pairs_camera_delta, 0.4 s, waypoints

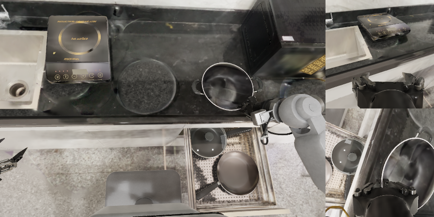R 312 -2 859, -22 -3 97, -33 -94 -11, 5. L -511 123 710, 24 -49 84, 94 34 -7, 88. Camera 846, 9 -33 -94

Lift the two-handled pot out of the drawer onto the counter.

R: position x=+0 y=-1 z=+2 rotation rx=+0.4 ry=+0.2 rz=-0.3 grip=-5
